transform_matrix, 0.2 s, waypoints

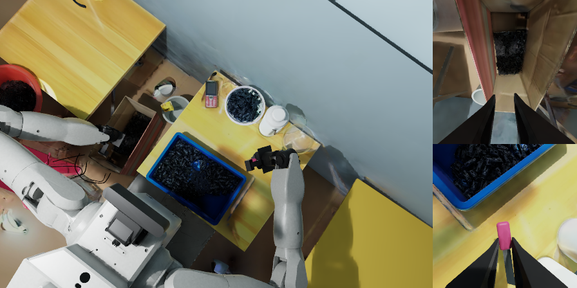R 508 -189 583, -23 40 -89, 62 76 18, 20. L 243 405 385, 13 2 -99, -13 99 0, 30. Camera 290 -124 1962, 13 8 -99, 59 -81 1
right matrix: -0.747 0.622 -0.233 0.508 0.509 0.762 0.401 -0.189 0.427 0.181 -0.886 0.583; gripper: 0.020
left matrix: -0.983 -0.128 0.133 0.243 -0.127 0.992 0.016 0.405 -0.134 -0.002 -0.991 0.385; gripper: 0.030

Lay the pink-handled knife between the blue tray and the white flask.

right matrix: -0.744 0.625 -0.234 0.529 0.514 0.760 0.398 -0.177 0.426 0.176 -0.887 0.547; gripper: 0.009
left matrix: -0.983 -0.128 0.133 0.243 -0.127 0.992 0.015 0.405 -0.134 -0.002 -0.991 0.385; gripper: 0.031
